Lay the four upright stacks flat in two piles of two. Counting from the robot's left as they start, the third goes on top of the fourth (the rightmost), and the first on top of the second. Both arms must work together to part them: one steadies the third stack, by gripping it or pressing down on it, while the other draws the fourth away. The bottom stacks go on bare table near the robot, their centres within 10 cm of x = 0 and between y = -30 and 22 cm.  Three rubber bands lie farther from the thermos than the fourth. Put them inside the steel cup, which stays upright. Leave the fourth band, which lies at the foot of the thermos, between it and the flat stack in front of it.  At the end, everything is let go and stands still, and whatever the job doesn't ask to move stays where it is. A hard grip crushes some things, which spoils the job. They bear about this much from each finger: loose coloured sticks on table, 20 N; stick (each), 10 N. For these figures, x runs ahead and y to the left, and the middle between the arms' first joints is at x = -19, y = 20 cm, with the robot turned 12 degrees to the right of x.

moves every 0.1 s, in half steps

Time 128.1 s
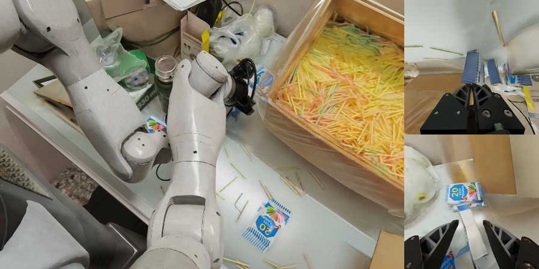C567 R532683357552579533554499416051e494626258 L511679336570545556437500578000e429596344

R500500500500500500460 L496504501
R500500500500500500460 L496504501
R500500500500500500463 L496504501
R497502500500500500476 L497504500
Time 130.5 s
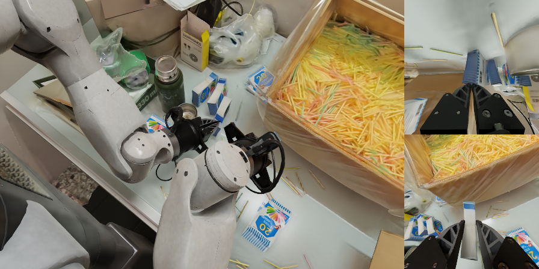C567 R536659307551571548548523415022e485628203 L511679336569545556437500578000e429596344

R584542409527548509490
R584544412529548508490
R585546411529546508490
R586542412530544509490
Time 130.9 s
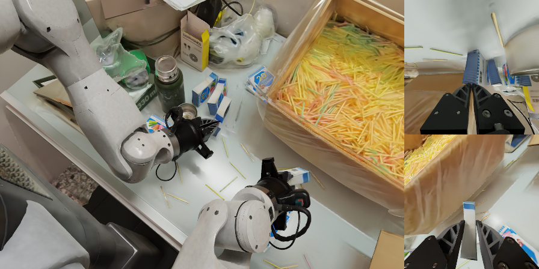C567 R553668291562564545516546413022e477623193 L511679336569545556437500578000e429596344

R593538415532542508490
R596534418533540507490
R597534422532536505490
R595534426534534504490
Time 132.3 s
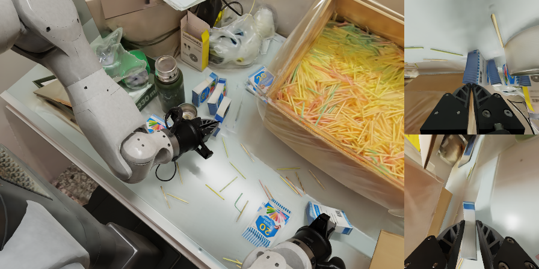C567 R577685270572555541484572433022e473624196 L511679336569545556437500578000e429596344

hold
hold
hold
R500504497500500500522 L498484501500498500536
R499508493500500500522 L500466503498498501536
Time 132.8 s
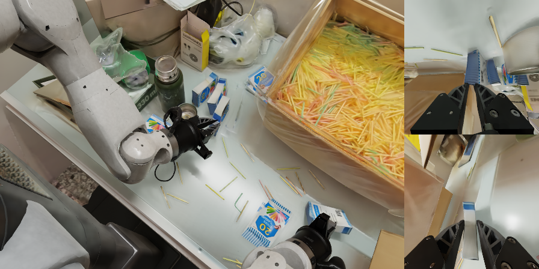C567 R578686270573555542484572433033e473624196 L510678336568546556436500577020e428594345

R497516487500502500518 L509458511483492511526
R496520482 L519458518466486519507
R494522479 L526458520456482522500
R496520478 L524464524451480525500
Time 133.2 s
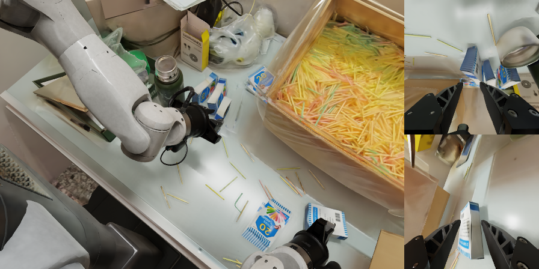C567 R577689268573555541484572433043e473624196 L510674339551572547427507568036e425586350

R495512471 L522462526451478525500
R494504466 L516460528452478527500e487482510
R490486467 L512462531452478527500e494488505
R486472473 L507466538452476527500
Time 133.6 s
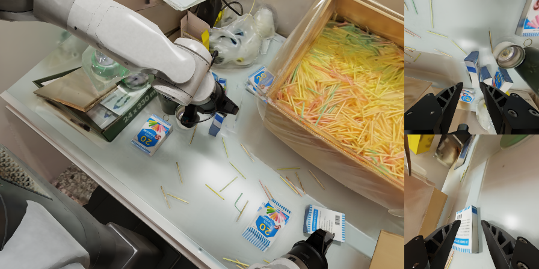C567 R575688262573555541484572433043e470621193 L511668342525595521415511552036e423582352

R480452478 L503482569454476528500
R475438481 L502496597455476527500
R484456489 L498522598469478522500
R494486495 L499540580478482514500
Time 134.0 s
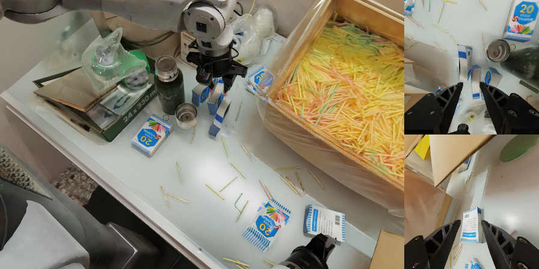C567 R572679259573555541484572433043e466618189 L510671357506600493408508537036e430581349

L498530540489490509500
L500506523500494503500
L505494504
L506494501
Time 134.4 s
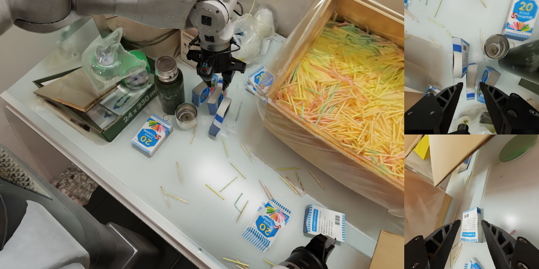C567 R572679259573555541484572433043e465618189 L509674360503599490406506534036e434583347

L507494502
L505494504
L504496502
L502498503
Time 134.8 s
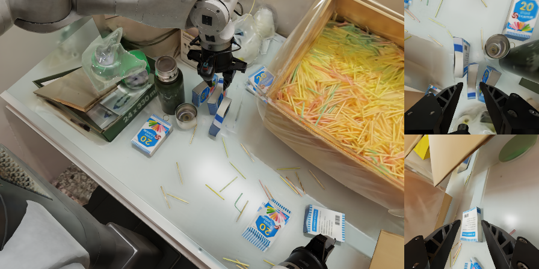C567 R572679259573555541483572433043e465617189 L510673360503599491406506534036e434583347

L501498502
hold
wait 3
L503510500500506500500
L504522502500510500500
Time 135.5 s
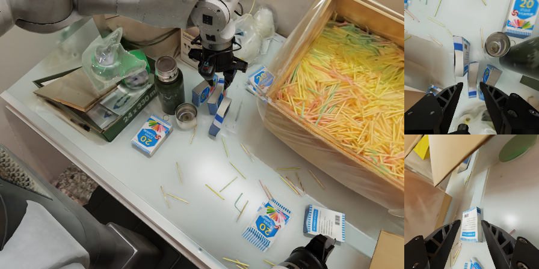C567 R572679259573555541483572433043e465617189 L511674361504600491407507537036e435584346

L502536499500508500500
L500544497498506501500
L501546494
L499546496
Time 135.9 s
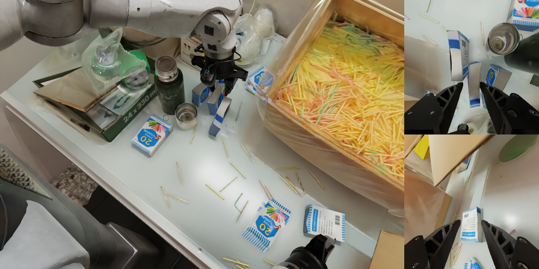C567 R572679259573555541483572433043e465617189 L512682360503599491409507540036e439587343

L496528498
L496510498
hold
hold
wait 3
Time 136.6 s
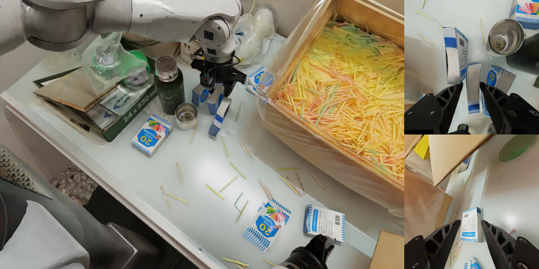C567 R572679259573555541483572433043e465617189 L511684360503599490409507540036e440588341

L499502498500500500464
L499502498500500500464
L499502498500500500479
L499502498500500500478
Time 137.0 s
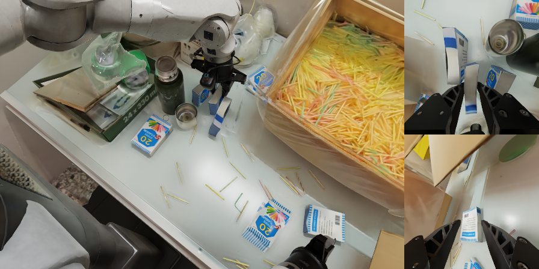C567 R572679259573555541483572433043e465617189 L511684360503599490409507540023e439588342

L499502498500500500478
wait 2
L500484500
L500468500
L504432502
L506408501
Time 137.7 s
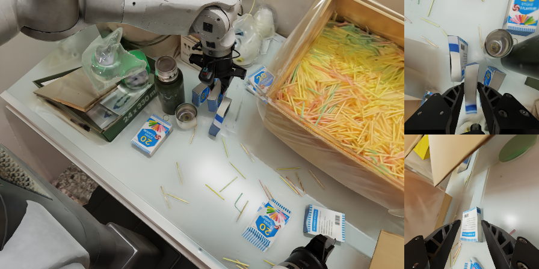C567 R572679259573555541483572433043e465617189 L510676360502599490408506540023e436585345

L508406491499502493490
L507414477497502490490
L506446437490506480490
L512472402484508469490
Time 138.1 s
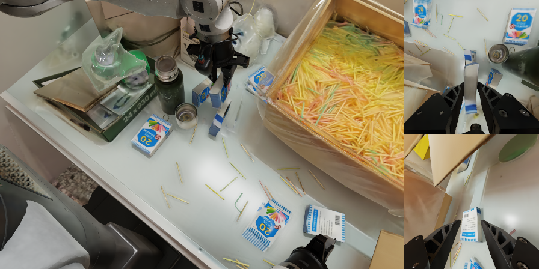C567 R572679259573555541483572433043e465617189 L511662352513598485410518540023e426580351

L505494379480510468490e422542510
L504496375479512463490e424554501
L499506374478510462490
L494512378479510463490
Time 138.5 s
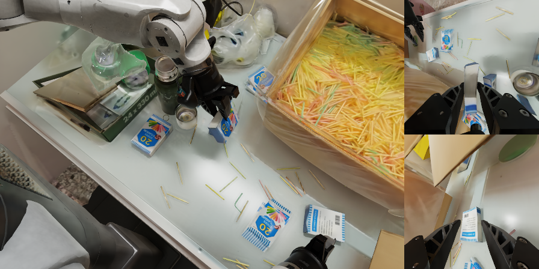C567 R572679259573555541483572433043e465617189 L512663327537588470422547541023e410590351

L485524380479510466490
L480530384480510468490
L477536386482508474490e449562464
L482534385486506478490e461564459
